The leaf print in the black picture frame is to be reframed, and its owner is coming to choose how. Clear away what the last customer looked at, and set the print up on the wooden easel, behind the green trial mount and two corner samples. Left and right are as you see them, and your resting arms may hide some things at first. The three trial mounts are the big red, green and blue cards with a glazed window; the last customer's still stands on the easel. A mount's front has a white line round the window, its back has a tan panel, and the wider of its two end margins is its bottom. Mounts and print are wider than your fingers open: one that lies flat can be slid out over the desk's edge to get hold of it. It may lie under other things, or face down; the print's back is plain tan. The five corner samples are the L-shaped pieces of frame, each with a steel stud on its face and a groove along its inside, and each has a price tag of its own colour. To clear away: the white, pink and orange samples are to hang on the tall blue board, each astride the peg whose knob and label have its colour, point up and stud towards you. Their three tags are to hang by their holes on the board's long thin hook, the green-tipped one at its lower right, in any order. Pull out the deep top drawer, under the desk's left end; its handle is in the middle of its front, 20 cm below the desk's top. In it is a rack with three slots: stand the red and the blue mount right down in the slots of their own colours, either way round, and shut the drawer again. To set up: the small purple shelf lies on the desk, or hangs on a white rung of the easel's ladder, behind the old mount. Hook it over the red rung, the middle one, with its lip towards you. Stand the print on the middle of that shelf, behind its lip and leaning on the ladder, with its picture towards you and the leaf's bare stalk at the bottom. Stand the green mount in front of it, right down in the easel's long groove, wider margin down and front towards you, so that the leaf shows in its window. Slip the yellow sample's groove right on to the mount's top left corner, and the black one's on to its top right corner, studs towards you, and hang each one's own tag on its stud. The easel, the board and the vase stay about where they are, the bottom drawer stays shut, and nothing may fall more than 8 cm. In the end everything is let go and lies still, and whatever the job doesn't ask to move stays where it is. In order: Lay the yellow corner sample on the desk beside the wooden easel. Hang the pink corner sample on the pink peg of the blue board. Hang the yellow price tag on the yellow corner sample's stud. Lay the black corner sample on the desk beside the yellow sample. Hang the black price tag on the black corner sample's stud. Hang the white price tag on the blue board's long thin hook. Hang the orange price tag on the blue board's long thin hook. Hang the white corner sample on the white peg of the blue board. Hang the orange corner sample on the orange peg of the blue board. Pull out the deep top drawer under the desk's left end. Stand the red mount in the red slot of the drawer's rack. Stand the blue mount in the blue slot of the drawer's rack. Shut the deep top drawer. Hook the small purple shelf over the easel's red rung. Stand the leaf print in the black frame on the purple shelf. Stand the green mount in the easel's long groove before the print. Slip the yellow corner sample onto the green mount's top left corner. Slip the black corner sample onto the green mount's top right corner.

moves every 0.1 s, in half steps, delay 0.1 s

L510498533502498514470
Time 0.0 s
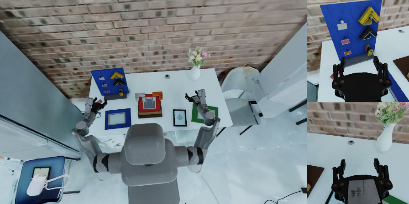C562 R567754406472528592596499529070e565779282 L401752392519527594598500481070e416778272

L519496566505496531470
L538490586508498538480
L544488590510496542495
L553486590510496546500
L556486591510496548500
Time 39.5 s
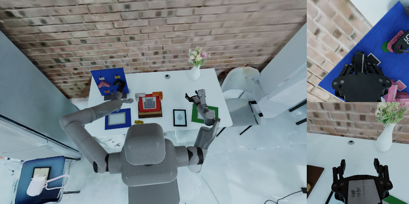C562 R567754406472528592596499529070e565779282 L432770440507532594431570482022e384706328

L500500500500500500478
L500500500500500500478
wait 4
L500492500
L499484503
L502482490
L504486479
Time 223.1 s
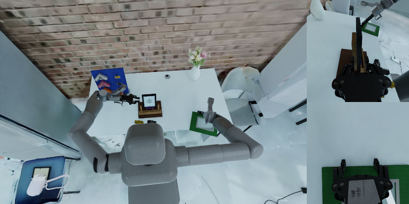C562 R602807388513585552597501475069e618706293 L469767398597524502507479402025e384732322

R501502497
hold
hold
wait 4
R501490502 L478516460506494499500
R502476505 L453530420512488497500
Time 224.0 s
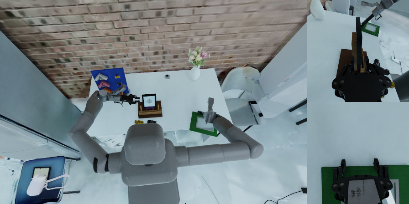C562 R602807388513585551597501474069e617704294 L468767396597524505509483402025e381732318

R503466512 L438542392510488498500
R505464515 L443538387510490498500
R502478510 L466522430505496498500
R501490506 L490512472
L506500495
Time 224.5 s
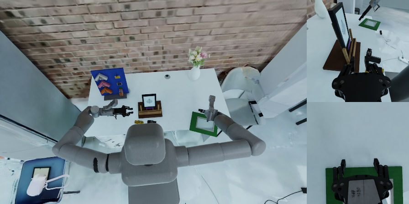C562 R603801390513585551597501474069e617698295 L456774378597522514516489402025e369730299

L505500496
L505500496
L505500498
L505500498
L505500496
L505500496
L505500498
L504500498
L504500498
L504500498
L504500498
L504500498
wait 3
Re506526484
Re508550470
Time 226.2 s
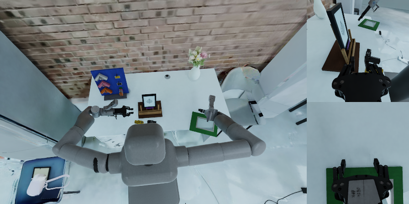C562 R603801389514585551597499475069e617700294 L457774378597521513516489402025e369730299

R496500502e507546471
R495494509e503530483
R498490510e501520488
R500492509e500516491
R501494506e500516491
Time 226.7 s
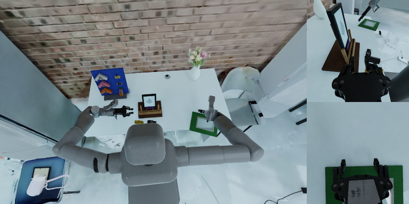C562 R603802389513585551597500475069e618707290 L457774378597521513516489402025e369730299

R501494506e500516491
R501492506e500518491
R501492508e501520488
R501492508e501526487
R501492508e501528487
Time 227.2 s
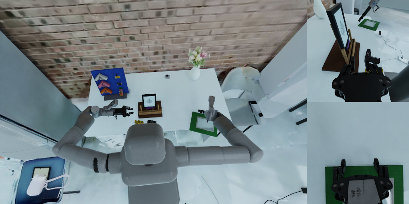C562 R602802389513585550597500475069e618710289 L457774378597521513516489402025e369730299

R501492508e500524489
R501490508e500520491
R500490509e499514494
R500492509
R502496504
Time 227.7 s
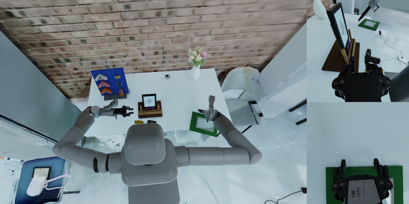C562 R602801390513585551597501475069e618712288 L457774378597521513516489402025e369730299

hold
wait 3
R476488535512490503500
R453472571524478505500
R436464577532470503460
R429464567537468503460
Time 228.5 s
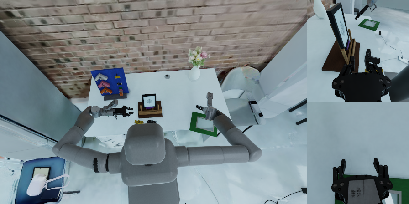C562 R596796400505578563599505485064e618711290 L457774378597521513516489402025e369730299

R417470535540468502467
R412472509543468498485
R412484454544474496495
R417492417546480490500
R432508382540490487500
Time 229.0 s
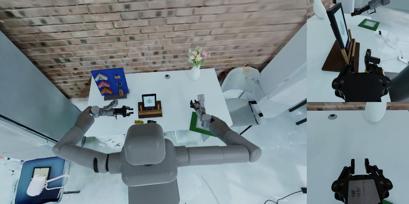C562 R576786404487544589599500515025e618711290 L457774378597521513516489402025e369730299

R445520367533494481500
R462530357527498477500
R470534355523500472500
R484540356520500467500
R492540359513492461500
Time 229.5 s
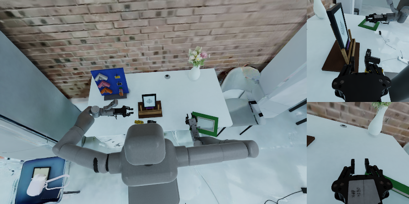C562 R566786369491511599594468512025e617714294 L457774378597521513516489402025e369730299

R498540407507500477500
R521532405515506465500e497558361
R535536377526504445500e483566301
R564546355529504423500e473558273
R604556335533506402500e462546243
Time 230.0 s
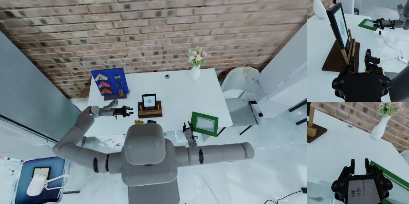C562 R558791359484506599590459517025e616724289 L457774378597521513516489402025e369730299

R648564331535508383500e458524240
R689572330534510366500e453504243
R720578345531508355500e458482273
R740584360524508347500e462466313
R731580390515504357500e471462366
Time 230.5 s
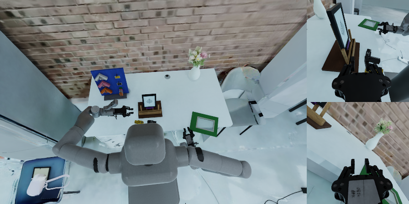C562 R568798346480490598560420504025e612733270 L457774378597521513516489402025e369730299

R688564431507500387500e482474425
R617538487502498436500
R558518522506492460500
R535508519505496476500
R515502509501500493500e494506492
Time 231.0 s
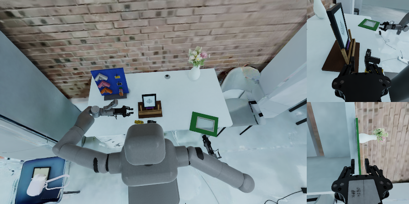C562 R596808340474500596501400500025e609731257 L457774378597521513516489402025e369730299

Re492504488
R504500498
hold
hold
R498500514502500499500
R495500528
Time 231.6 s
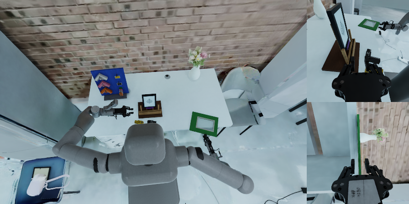C562 R596808341474500596500400500025e608732256 L457774378597521513516489402025e369730299

R492498532
R495498522e483520481
R496498520e480520476
R501494517
R498494514
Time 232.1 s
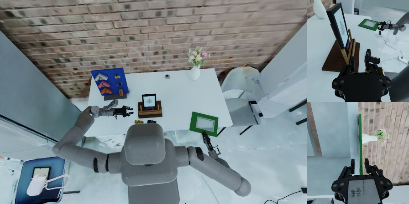C562 R595808346474500596500400500025e606735254 L457774378597521513516489402025e369730299

R496496515
R497498517e486518489
R495496518e485520485
R500494511
R499496507504500500475
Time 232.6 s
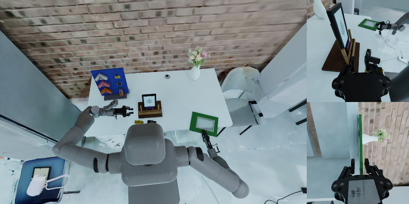C562 R595808349474500596500400500025e604737252 L457774378597521513516489402025e369730299

R499498503503500501475
R501500502501500502486
R500500500500500500495
R500500500500502500495
R500500500500502500495
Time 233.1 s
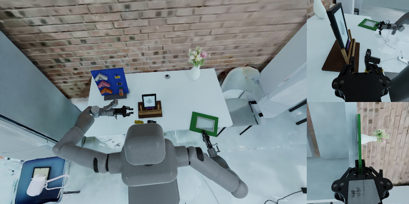C562 R594808350474499596500400499006e604737252 L457774378597521513516489402025e369730299

hold
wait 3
R500488500
R500476500
R501468502
R500468504
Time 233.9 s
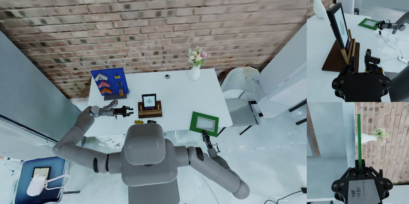C562 R595805349475499597500400499006e605734251 L457774378597521513516489402025e369730299

R499468503e497482484
R499466503e495482480
R463458516513486494495
R424452532521472488495
R400444547527464488495
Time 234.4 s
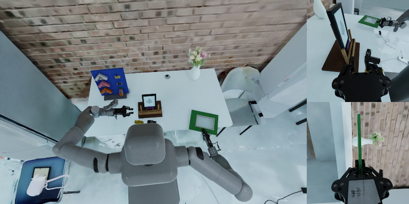C562 R587797352465495594496400493006e606732252 L457774378597521513516489402025e369730299

R393440550529462487495
R387444557532460483495
R384450565535456480495
R386450564535454480495
R394448561535454480495
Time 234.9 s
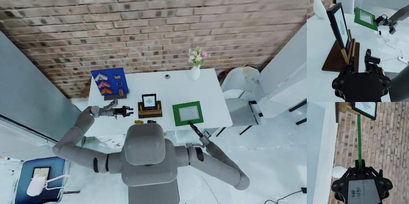C562 R561787363435483574489406468006e608737263 L457774378597521513516489402025e369730299

R401440549534454478495
R409432541535454476495
R415428531536454473495e513492584
R418424528536456473495e509490584
R423442528538458472495
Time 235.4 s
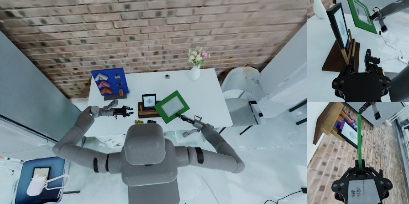C562 R535773372406488531489424436006e609743285 L457774378597521513516489402025e369730299

R423456532542462470495
R427472542542466470495
R428476545542468470495
R430480549541468469495e470496605
R433480545541468469495e471478607
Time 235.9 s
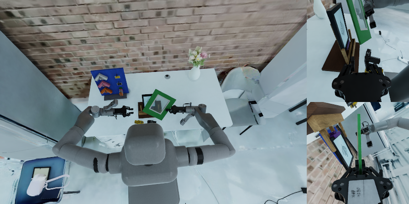C562 R518770379400510502494450414006e604747303 L457774378597521513516489402025e369730299

R443484545539472469495
R449486543535474471495
R459488547532478473495
R467486550528480474495e472444578
R483488532516488486495e489452549
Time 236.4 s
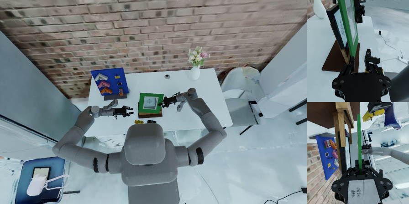C562 R504769391410540485507480402006e596742325 L457774378597521513516489402025e369730299

R498490514506496495495
R502496504
hold
hold
R500496500
R500496500
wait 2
R502502504
R503508507501500497495
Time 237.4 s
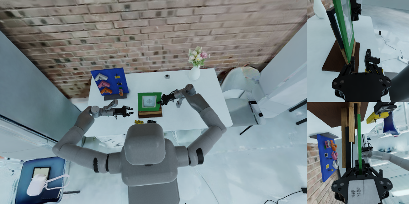C562 R504769393411543485508483402006e594737330 L457774378597521513516489402025e369730299

R501510508
R499508507e503474512
R498510505e504468514
R505512506
R506512504499500498495
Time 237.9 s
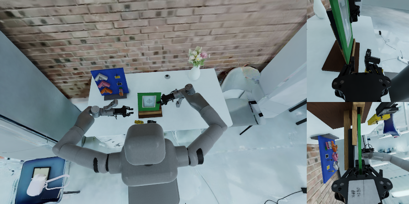C562 R504771394411543485508483402006e594734332 L457774378597521513516489402025e369730299

R503512503497500499495
R501514502496500500495e500480509
R503514501e502478510
R512510501
R515502504
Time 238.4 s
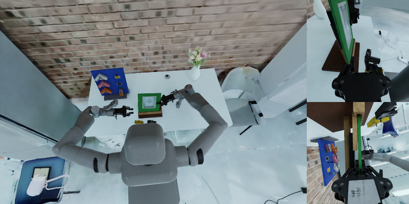C562 R504774394411543483509480402006e594731334 L457774378597521513516489402025e369730299

R512500503
R514500502
R516500502499502498495e507480501
R514500502e508476503
R503500503500498491495
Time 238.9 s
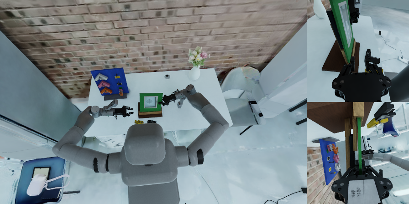C562 R507774394411543484508480402006e595730333 L457774378597521513516489402025e369730299

R495502502501498487495
R494502501500498489495
R491502500
R489504500
R491504500e499482507
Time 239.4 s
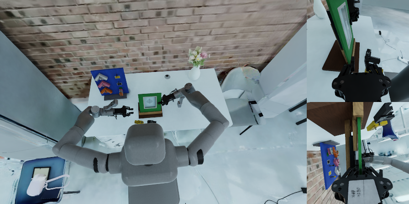C562 R505774394414549482508479403006e594726335 L457774378597521513516489402025e369730299

R497504497e501480506
R501506497
R502504499
hold
hold
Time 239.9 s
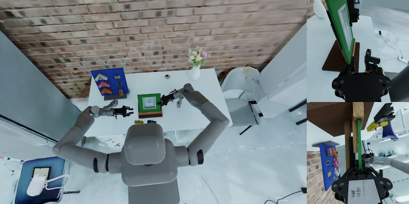C562 R504775394415549482508479403006e594725336 L457774378597521513516489402025e369729300

hold
R501500502501500497514 L501514493503506516508
R500500500501500497514 L501530487503514531508
R500500500500500500511 L501532487505518541506
R502504499 L501536487507522545500
R502504499 L503536483508524547500
R502504499e502488504 L503540481509524549500
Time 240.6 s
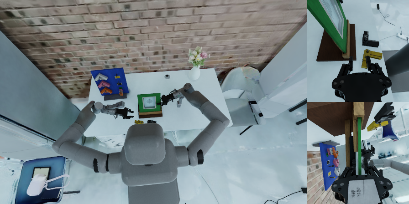C562 R504775394415549482508479403018e594724336 L456784374585552501504496400032e370727303

R519494503e504478500 L504538480509524549500
R538486507 L504538480508524547500
R547478512 L503532481508522542500
R544478511 L503530481507520536500
R534466502500514500500 L504514489505512520500
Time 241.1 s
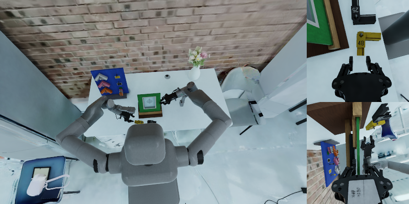C562 R511771395415549482509479403018e597720335 L455796369555583492485500401033e373724311

R524452494497526503500e550468449 L505502496502504504500
R519422474491522509500e553460441
R520406461485516511500
R504394465486516513500
R491394469486516513500
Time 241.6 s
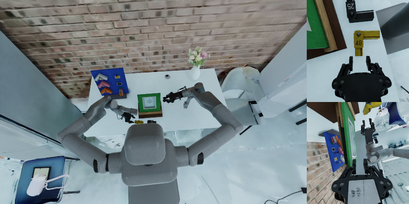C562 R516751390409540495492469405018e607713323 L456797368550586491482501402033e374723314

R491436480493508508500 Le500486504
R499482492 Le500486504
hold
hold
hold
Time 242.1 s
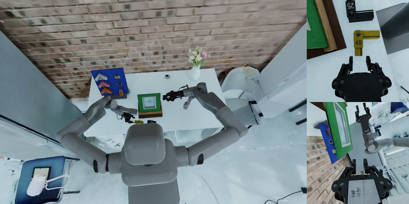C562 R514742388407536496490465407018e610711319 L456797368550586491482501402033e374722314

hold
L509512500
L513522499
L515526495498502501500
L510518498
L510514498
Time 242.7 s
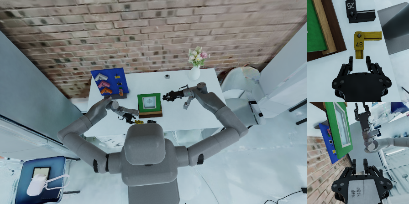C562 R514742387407537496490465407018e610711319 L458800368550586491481501402033e375723315

L508516499
L509516496
L507514497
L507514497
L508516499
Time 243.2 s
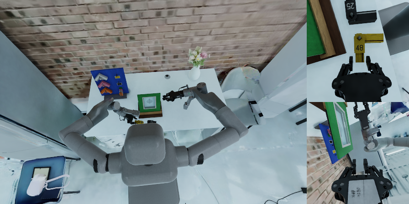C562 R514742387407537496490465407018e610711319 L459803368550586491481501402033e376724316

L505512498
L504508498498500501467
L502504499501500502467e502494505
L502504499500500500478
L499504498500500500479
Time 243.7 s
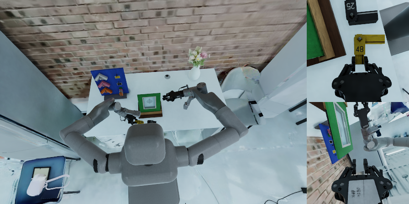C562 R514742387407537496490465407018e610711319 L460804368550586491481501402021e377724317

L499504498498500501479
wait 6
L499490498
L499478498
L501470502
L500466504
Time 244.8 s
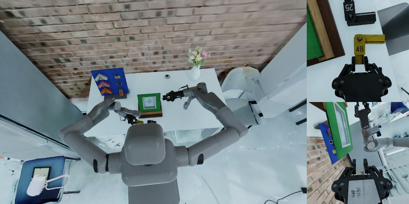C562 R514742387407537496490465407018e610711319 L460802367550586490481500402021e376723317

L499466503
L499466503
L507474510510490489490
L513480518518480477490
L510486513520476471490
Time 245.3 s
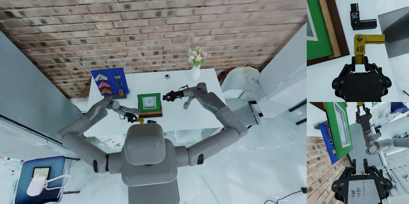C562 R514742387407537496490465407018e610711319 L462795370557582500488508401021e373721312

L510486513522474471490
L512480512525470467490
L514476511526468464490
L514474507525466463490
L516472506525464463490
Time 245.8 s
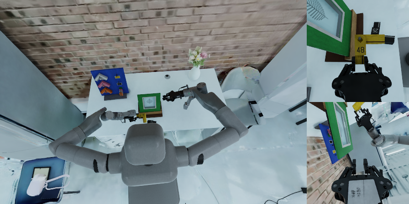C562 R514742387407537496490465407018e610711319 L466788376574557536522531407021e367724297

L514468502524464465490
L513466499524464465490
L508460499524462465490
L505458496522462466490
L501452497522462466490
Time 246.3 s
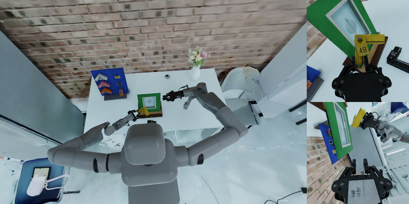C562 R514742387407537496490465407018e610711319 L467777379566520572563538432021e367729289

L501450497519462465490
L499448498519462465490e522562499
L497444499521460464490e531574501
L492444506519460463490
L491444510519460463490
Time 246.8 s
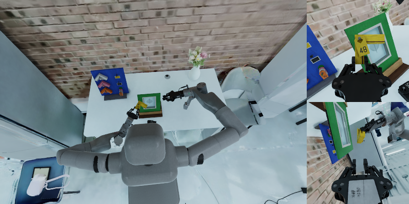C562 R514742387407537496490465407018e610711319 L464763380536487593592524468021e373742290

L490454522517464468490
L494466527513468475490
L495476533509470481490e563572503
L498486534507474482490e569574493
L496500539505474482490
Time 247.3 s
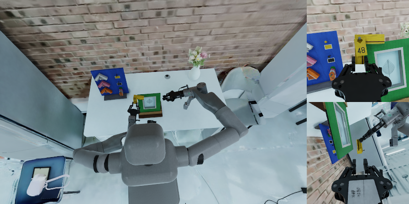C562 R514742387407537496490465407018e610711319 L462754387504472596600506498021e386759294

L497508543504476485490
L501504528502486490490e550538495
L500498511e524520485
L496502500
hold
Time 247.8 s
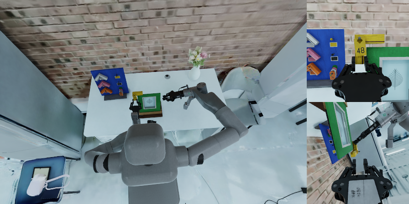C562 R514742387407537496490465407018e610711319 L462755392492471595600498508021e397768294

hold
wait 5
L503500503501500502490
L506502504503502501490
L506504504e515516476
L505504502e520520467
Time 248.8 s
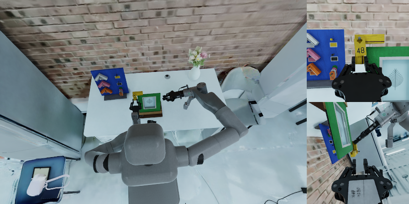C562 R514742387407537496490465407018e610711319 L463755393492469595600499508021e398768293

L502514499
L504514500
L509512500
L510512498e523518474
L510512498e527520468
